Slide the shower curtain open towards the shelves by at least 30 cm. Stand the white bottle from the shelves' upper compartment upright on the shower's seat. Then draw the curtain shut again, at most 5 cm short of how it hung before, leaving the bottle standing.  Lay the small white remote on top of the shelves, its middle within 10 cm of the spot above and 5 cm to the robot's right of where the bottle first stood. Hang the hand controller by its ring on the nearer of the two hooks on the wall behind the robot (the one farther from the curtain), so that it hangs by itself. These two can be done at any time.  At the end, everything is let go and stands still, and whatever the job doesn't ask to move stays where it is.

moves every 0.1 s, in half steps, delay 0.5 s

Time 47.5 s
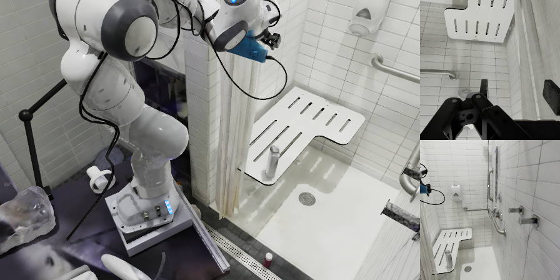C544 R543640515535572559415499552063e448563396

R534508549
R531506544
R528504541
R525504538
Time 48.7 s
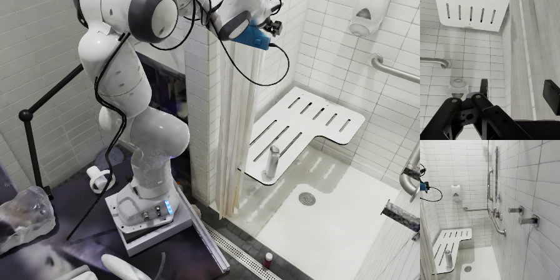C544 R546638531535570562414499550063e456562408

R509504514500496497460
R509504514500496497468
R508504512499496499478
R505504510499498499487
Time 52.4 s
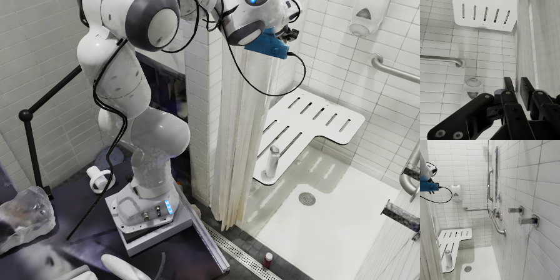C544 R561638516539569561415502553012e457562404

R588504444502508504490
R592504445502510504490
R598504448500510503490
R599504449500510503490
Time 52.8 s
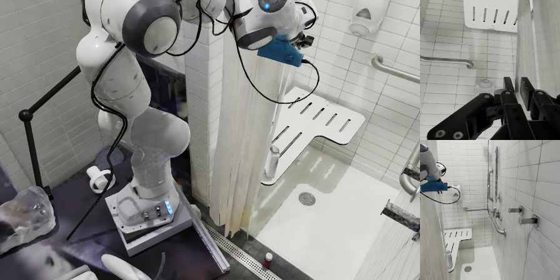C544 R571638505541569559417502555012e459562401

R603504450500512503490
R603504450499512501490
R606502450499512501490
R606502450497512500490
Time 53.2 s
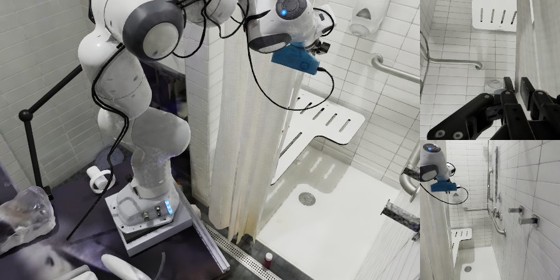C544 R581638495542569559418501557012e461563401

R609502450497512500490
R610502449497512500490
R612502447497512500490
R612502444497512500490
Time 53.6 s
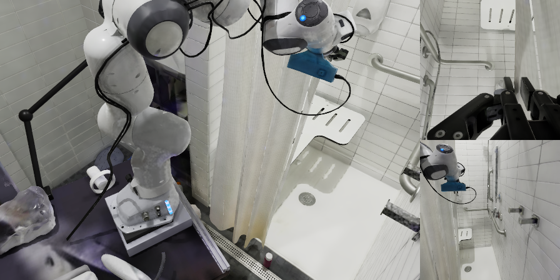C544 R592638487543569558420500560013e465563404

R613502443497512500490
R613502443497512500490
R614502441497512500490
R614502441497512500490
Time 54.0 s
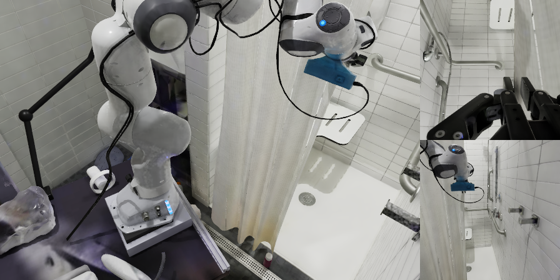C544 R604638478545569557422499563013e469563409

R609502444497512500490
R588502461497510500490
R580502470497508500490
R572502476499508499490
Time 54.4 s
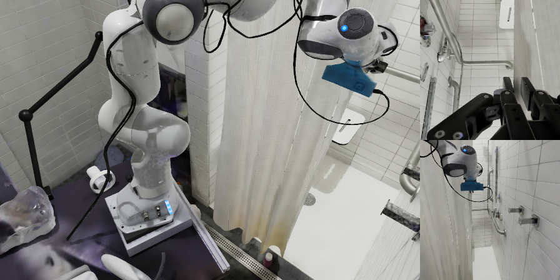C544 R616638470547569556424499565013e474565417

R568502478499508499490
R564502479499506499490
R557502481499506499490
R553502486
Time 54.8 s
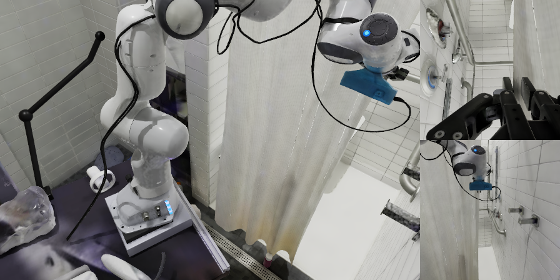C544 R626638461548569554426499568014e480568424

R548502489
R546502490
R545502492
R544502493
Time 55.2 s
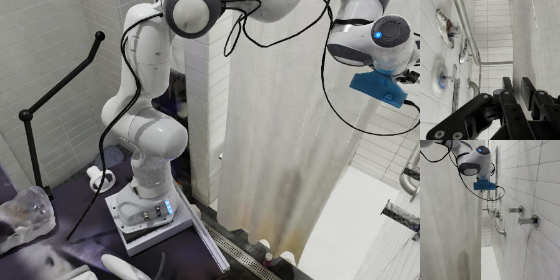C544 R632638457549570552428499569014e484570427

R538502496
R534502501
R531502504
R527502506
